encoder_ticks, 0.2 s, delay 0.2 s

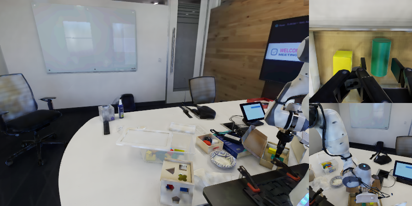R joints -45 49 -1 -121 8 170 -85, 358 -388 44, 1 0 -100, -50 87 0, 44. Camera -164 604 670, 90 -28 -35, -29 -96 2
1531,2600,2035,669,2142,3983,1079,44

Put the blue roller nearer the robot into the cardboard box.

1611,2347,2018,507,2103,3889,1144,34
